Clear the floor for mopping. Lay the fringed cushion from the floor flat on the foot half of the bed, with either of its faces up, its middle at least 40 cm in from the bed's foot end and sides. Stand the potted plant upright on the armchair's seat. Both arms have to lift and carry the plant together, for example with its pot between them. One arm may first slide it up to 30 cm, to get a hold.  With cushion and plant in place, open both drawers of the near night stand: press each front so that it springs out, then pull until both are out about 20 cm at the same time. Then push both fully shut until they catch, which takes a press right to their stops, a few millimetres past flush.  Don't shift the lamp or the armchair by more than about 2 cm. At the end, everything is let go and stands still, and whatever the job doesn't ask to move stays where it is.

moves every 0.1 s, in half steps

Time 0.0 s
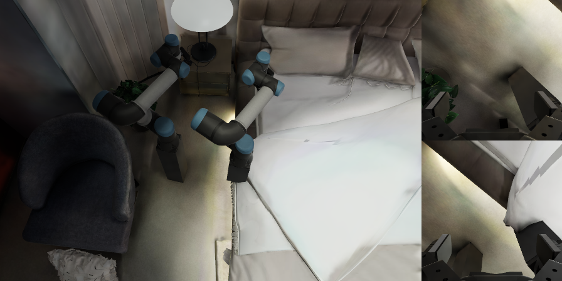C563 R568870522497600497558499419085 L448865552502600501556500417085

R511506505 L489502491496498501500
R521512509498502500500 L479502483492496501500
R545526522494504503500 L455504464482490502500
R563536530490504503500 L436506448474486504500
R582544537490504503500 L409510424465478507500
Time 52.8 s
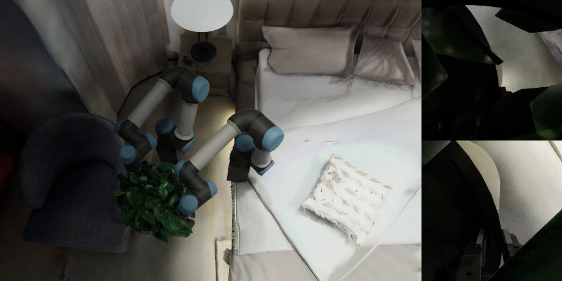C563 R453878329474597499577520440016 L404876367505597475422520560016

R398474449498488500490 L373480429500488502490
R396476452498488500490 L373482431500488502490
R395476454498488502490 L371484431500488500490
R395480456498486500490 L372488433500488500490
R395482458498486500490 L372490433500488500490
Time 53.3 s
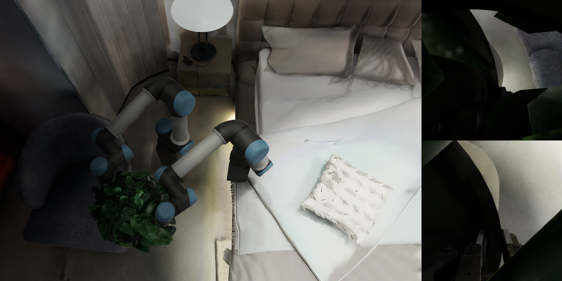C563 R430874318475597496583519448016 L377872352508597475417520551016

R396484462498486500490 L370494435500486502490
R394486464498486502490 L370496435500486502490
R393490468498486502490 L369500439500486502490
R389494471498486500490 L367504442500486500490
R386500477498484500490 L364512448500484500490
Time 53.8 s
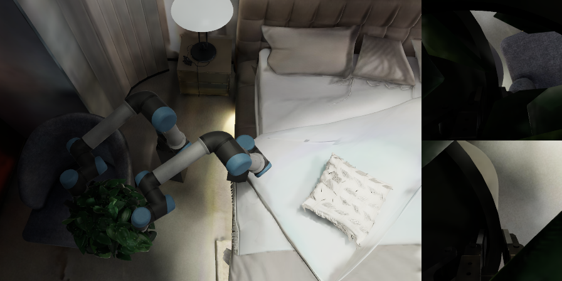C563 R405874311476597493589519458016 L349871338510597476411520541016

R384506481498484500490 L362516450500484500490
R384514492498484502490 L363524460500486502490
R382518496498486502490 L362530466500486502490
R380528508498488502490 L362542481500488502490
R379534515498490500490 L361548489500488500490
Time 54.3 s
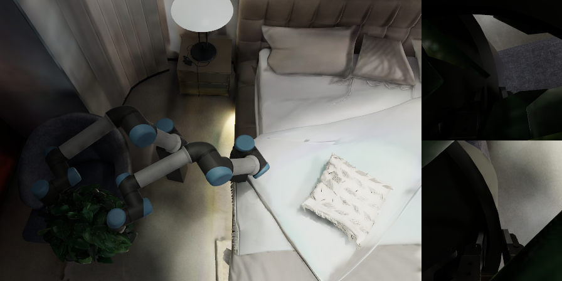C563 R379880310477597490593519469016 L320877330513597477407519531016

R381546528500492500490 L366558510502492500490
R382552534500494500490 L372564522500494500490
R391562545500498502490 L383574546
R398564552498502502490 L391578557500502502490
R411566561498508502490 L410580577500508502490
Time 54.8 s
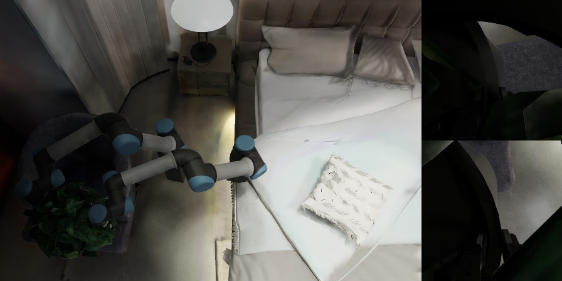C563 R354895319477597490594519471016 L295892338513597478406520529016

R418566562498512502490 L419582588500512502490
R430568564498516502490 L435584600500516500490
R436566563498518502490 L443580601500516500490
R450562559498516500490 L456578595500516502490
R457560552500516500490 L463570586500516502490
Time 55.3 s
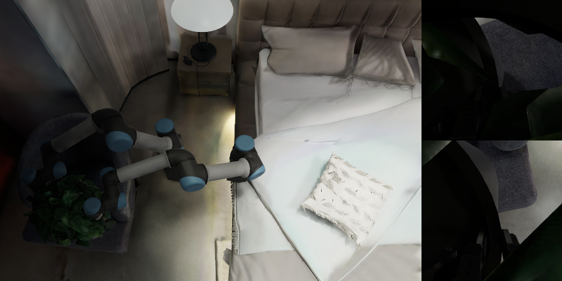C563 R340912333477597492590518460016 L283910358511597477410520539016

R467552541498512502490 L471562571500514502490
R472548534498512502490 L476554560500512502490
R481536525498508502490 L482546543500508502490
R484528518500506502490 L485540534500506502490
R489520512 L487532522
